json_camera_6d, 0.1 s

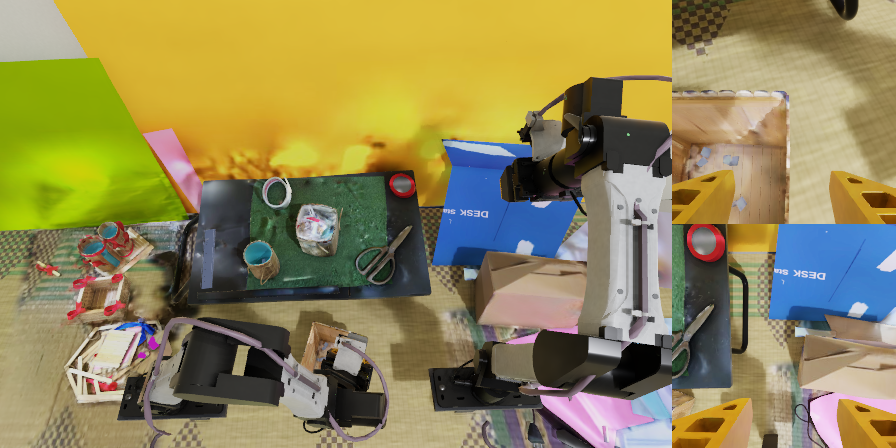R 328 -62 674, 2 11 99, 100 -5 -2, 43. L 37 302 878, 27 -23 94, 95 23 -21, 47. Camera 1021, -1 -56 -83
{"right": {"position": [0.328, -0.062, 0.674], "rotation": [-0.046, -0.993, 0.112, 0.999, -0.049, -0.019], "gripper": 0.043}, "left": {"position": [0.037, 0.302, 0.878], "rotation": [0.162, -0.946, -0.282, 0.951, 0.226, -0.213], "gripper": 0.047}}

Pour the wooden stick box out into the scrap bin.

{"right": {"position": [0.328, -0.065, 0.674], "rotation": [-0.039, -0.994, 0.102, 0.999, -0.041, -0.014], "gripper": 0.043}, "left": {"position": [0.039, 0.303, 0.888], "rotation": [0.173, -0.945, -0.278, 0.949, 0.235, -0.210], "gripper": 0.046}}
